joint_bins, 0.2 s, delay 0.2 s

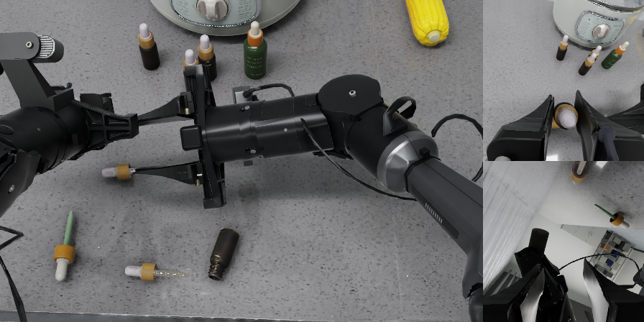R joints 25 120 -92 86 60 42, 363 114 126, -2 97 -25, -84 -15 -53, 42. L joints -22 84 -66 11 28 -30, 400 167 140, 74 -15 -66, -7 -99 14, 22. Camera 11 -15 690, 51 4 -86, 3 -100 -2

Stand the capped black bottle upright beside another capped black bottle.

127 119 139 123 114 115 111 133 154 95 117 146 150 28
